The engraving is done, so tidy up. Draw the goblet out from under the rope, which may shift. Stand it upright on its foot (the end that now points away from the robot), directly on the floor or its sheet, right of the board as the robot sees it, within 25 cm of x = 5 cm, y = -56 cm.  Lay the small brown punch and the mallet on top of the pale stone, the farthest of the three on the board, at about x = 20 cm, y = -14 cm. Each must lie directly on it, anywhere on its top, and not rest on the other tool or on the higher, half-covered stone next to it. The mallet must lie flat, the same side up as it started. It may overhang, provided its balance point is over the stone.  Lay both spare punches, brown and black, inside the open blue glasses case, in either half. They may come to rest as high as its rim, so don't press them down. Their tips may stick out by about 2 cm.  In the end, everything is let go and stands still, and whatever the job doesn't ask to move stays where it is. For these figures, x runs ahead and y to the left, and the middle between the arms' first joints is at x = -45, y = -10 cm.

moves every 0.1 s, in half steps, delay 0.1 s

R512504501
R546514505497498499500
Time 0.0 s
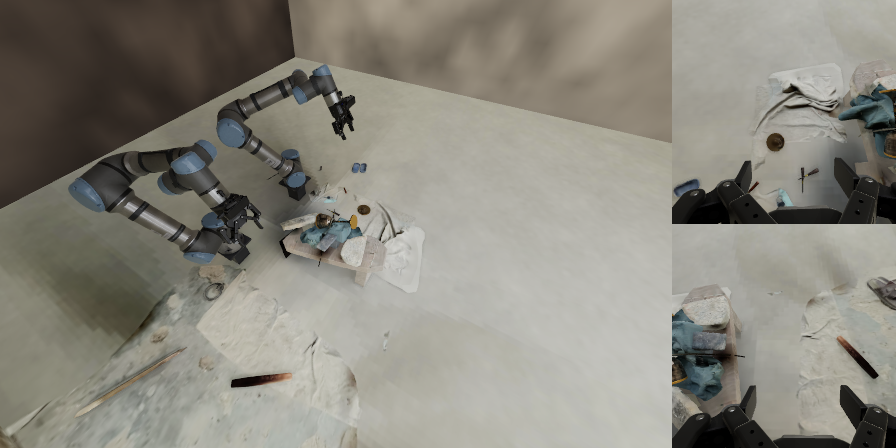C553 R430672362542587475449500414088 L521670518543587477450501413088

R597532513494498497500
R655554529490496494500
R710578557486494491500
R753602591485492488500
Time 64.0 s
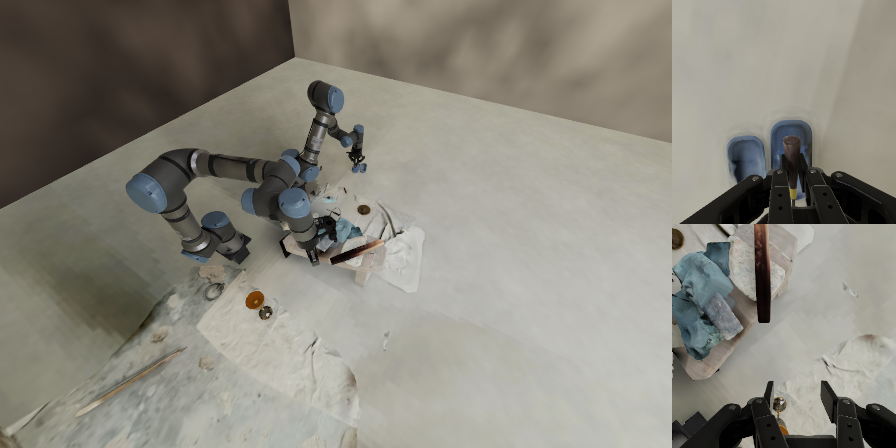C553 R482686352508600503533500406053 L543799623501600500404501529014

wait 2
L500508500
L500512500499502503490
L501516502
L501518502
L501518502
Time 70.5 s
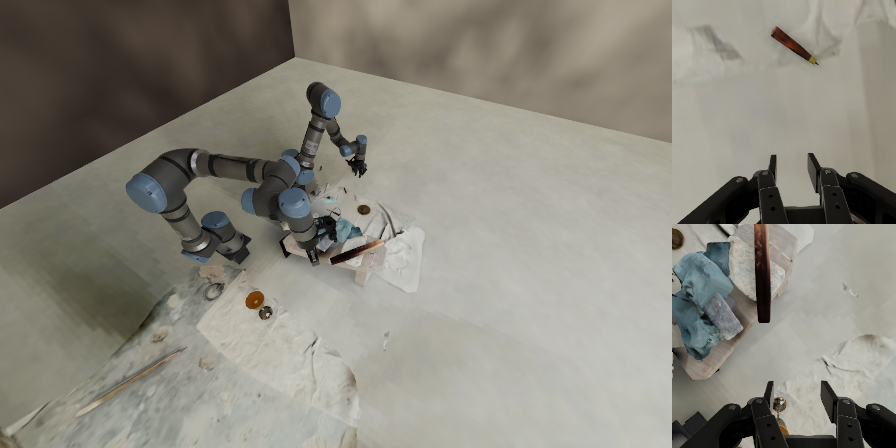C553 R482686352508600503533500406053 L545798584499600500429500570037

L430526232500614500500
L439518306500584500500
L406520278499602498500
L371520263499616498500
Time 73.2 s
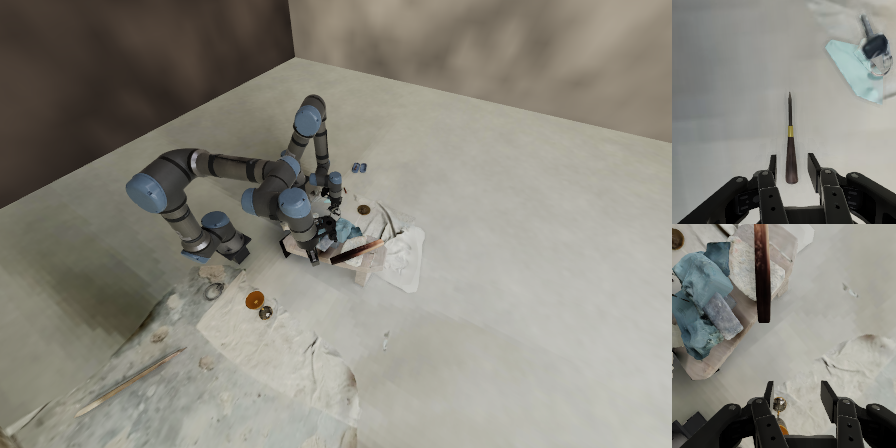C553 R482686352508600503533500406053 L501806506500600500556500583037

L496512502
L498512501
L498512501
L498510501
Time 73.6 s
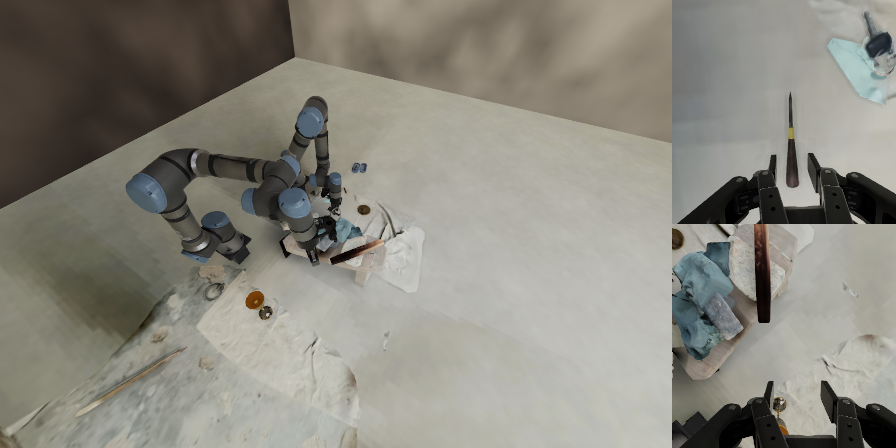C553 R482686352508600503533500406053 L501807506500600500557500582037

L498508501
L498508501
L498508501
L500508500
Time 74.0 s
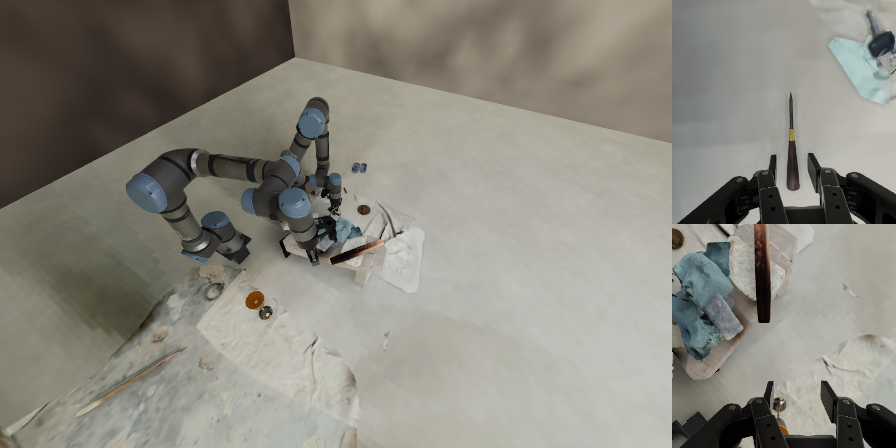C553 R482686352508600503533500406053 L501808506500600500557500582037

L500510500
L500510500
L500510500
L498510501
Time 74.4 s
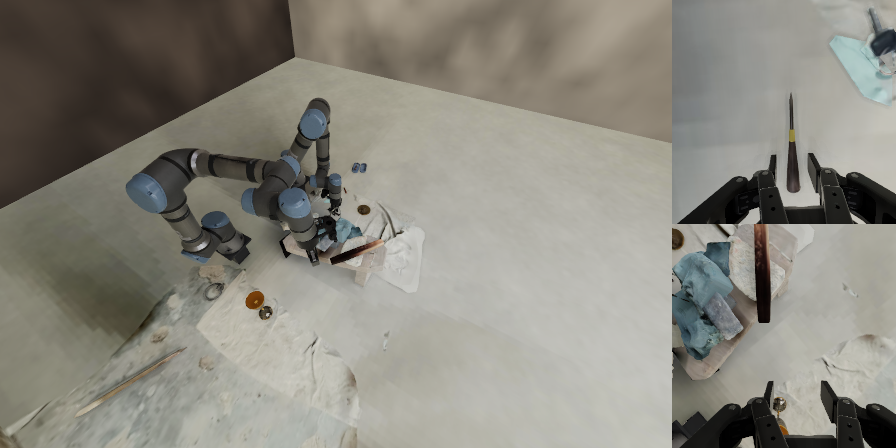C553 R482686352508600503533500406053 L501809506500600500557500582037

L498508501
L498506501
hold
hold
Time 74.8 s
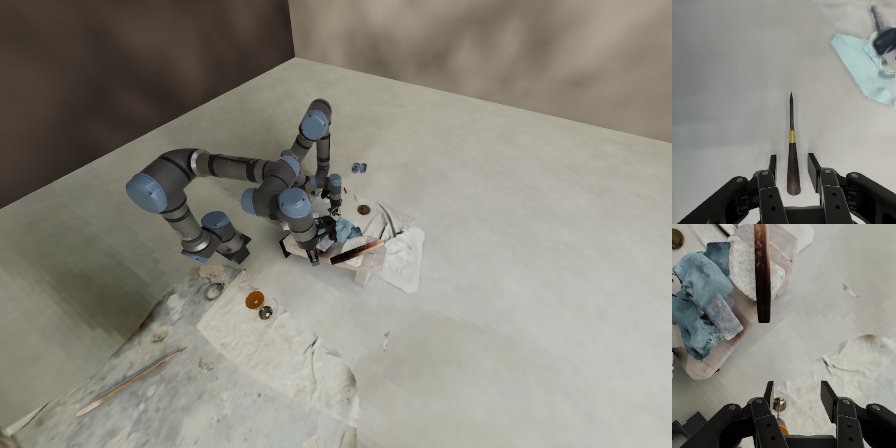C553 R482686352508600503533500406053 L501810506500600500557500582037

hold
hold
hold
hold
L500500500500500500464
